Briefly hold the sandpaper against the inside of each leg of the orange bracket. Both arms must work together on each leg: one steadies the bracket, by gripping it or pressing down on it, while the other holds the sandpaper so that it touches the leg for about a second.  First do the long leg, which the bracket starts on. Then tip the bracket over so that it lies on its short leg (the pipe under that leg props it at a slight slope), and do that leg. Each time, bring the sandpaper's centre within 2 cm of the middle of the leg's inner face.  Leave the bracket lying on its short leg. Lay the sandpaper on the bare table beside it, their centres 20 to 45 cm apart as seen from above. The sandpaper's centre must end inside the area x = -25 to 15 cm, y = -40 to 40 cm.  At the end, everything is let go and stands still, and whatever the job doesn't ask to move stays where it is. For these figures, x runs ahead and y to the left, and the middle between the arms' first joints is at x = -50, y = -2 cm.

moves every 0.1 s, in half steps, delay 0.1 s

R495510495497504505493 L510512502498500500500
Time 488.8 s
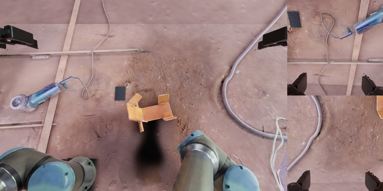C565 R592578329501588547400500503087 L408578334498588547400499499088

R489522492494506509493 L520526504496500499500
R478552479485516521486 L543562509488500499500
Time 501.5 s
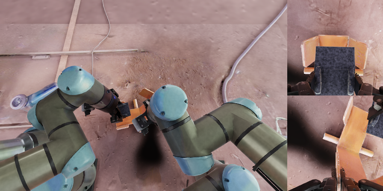C565 R507645296493598518447481583006 L474651304524597505479500598061

hold
hold
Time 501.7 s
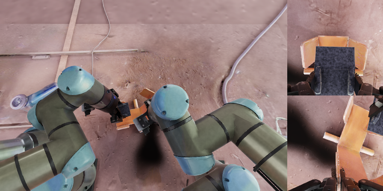C565 R508645296493598518448481583006 L474651304524597505479500598061

R494494499501500494493 L504510501
R486488497502500488493 L508522502
R472486496504500480493 L514542501
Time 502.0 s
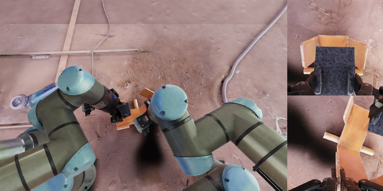C565 R507645296495598518447482583006 L474652304524597506479500598061

R466486495505500477493 L516552501
R466490495505500477493 L518564502
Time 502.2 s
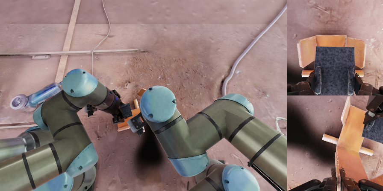C565 R505644296501598519446484583006 L476655305524597506479500598061

R473494494505500478493 L518568502500498500490
R480496498505500487493 L516564501
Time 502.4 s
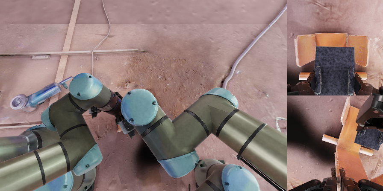C565 R502643295508597521445487582006 L477661305524597506479500598061

R486498497504500491493 L512556501
R494498499 L508540502
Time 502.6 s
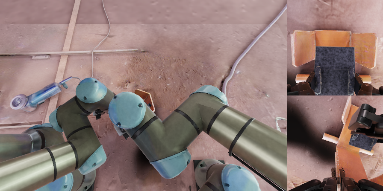C565 R500643295513597522444489582006 L479667305524597506478500598061

R496498499 L506532501
L504516501
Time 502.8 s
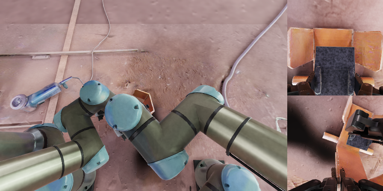C565 R500643294514596523444489582006 L480670305524597506478500598061

L502508500
hold
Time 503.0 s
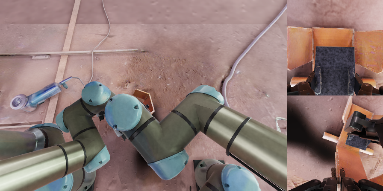C565 R500643294514596523444489582006 L480672305524597506478500598061

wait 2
L502512500
L504522499
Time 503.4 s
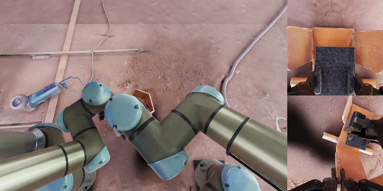C565 R499643294514596523444489582006 L480672305524597506478500598061

L509532498
L509532496
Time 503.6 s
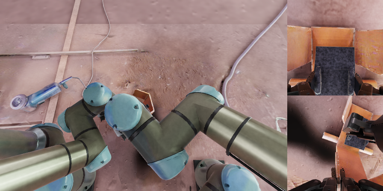C565 R499643294514596523444489582006 L481674305524597506478500598061

L507528497
L504520499
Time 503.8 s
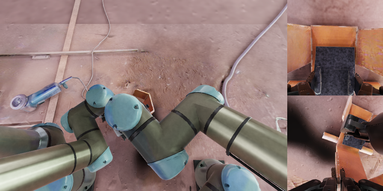C565 R499643294514596523444489582006 L482677305524597506478500598061

L502512498
L500508498
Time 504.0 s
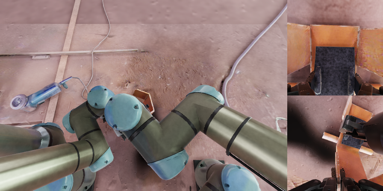C565 R499643294514596523444489582006 L482678305524597506478500598061

L500504498
L500504500
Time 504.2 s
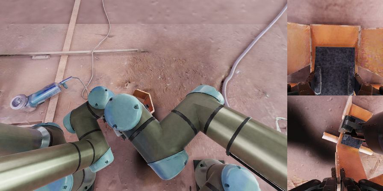C565 R499643294514596523444489582006 L482679305524597506478500598061

hold
hold
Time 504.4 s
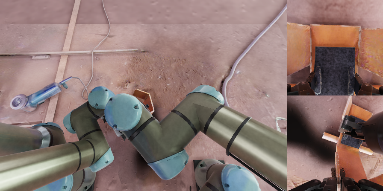C565 R499643294514596523444489582006 L482679305524597506478500598061

hold
hold
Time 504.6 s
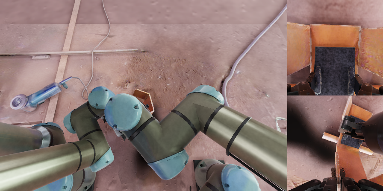C565 R499643294514596523444489582006 L482679305524597506478500598061

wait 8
L496482499
L494466499
L488418499500500502490
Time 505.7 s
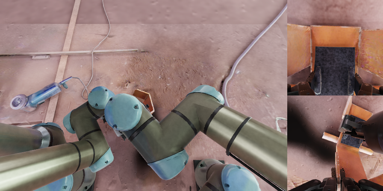C565 R499643294514596523444489582006 L482678305523597506478500598061

L482388498
R500500500500500500514 L447388520499500504490
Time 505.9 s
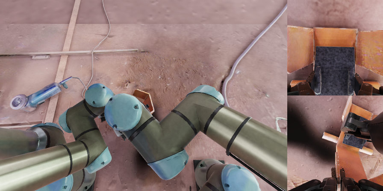C565 R499643294514596523444489582006 L480671304522597505478500598061

R500500500500500500513 L414420539499500506490
R500500500500500500531 L391462571498498510490
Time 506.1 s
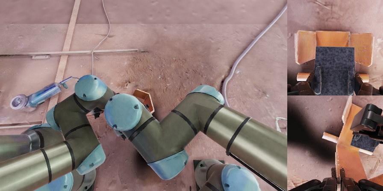C565 R499643294514596523444489582011 L475661306521598505478500598061

R502502500498500500521 L391486583498500510490
R502502500498500500517 L413506611498500512490
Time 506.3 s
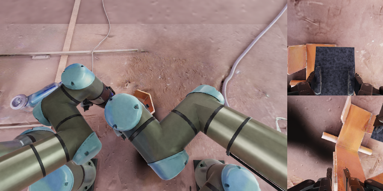C565 R499642295514596523444488582027 L465658312518598504478500598061

L437506626497500514490
R497486495 L474506642497500516490
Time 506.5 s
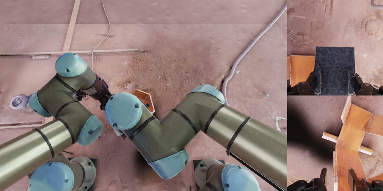C565 R499642295514597522444489582037 L457659322514599503478500598061

R496472491 L490506645497500516490
R491436484 L504514646497500514490
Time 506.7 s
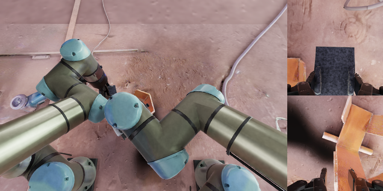C565 R499641294514597522444489582037 L455659335509600502478500598061

R488412481 L502522646498500512490
R484392478 L497552630498500510490
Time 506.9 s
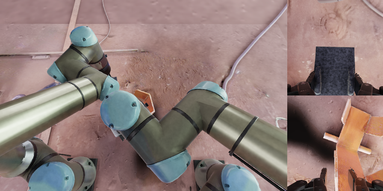C565 R498636293514597522444489582037 L455661348505600501478500598061

R486394477 L494578617498500508490
R490418481 L491600584
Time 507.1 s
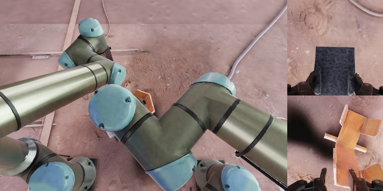C565 R497626291514597522444489582037 L455666360502600501478500598061

R493442486 L488602565
R497474493 L489578534
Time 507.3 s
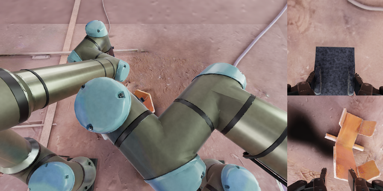C565 R496618289514597522444489582037 L454675368500600500478500598061

R499488496 L493552523
L498522510
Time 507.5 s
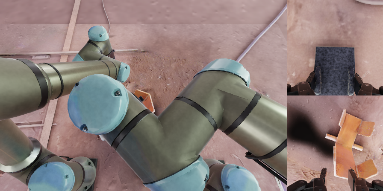C565 R496616289514597522444489582037 L453682371500600500478500598061

L500514508
L501504504
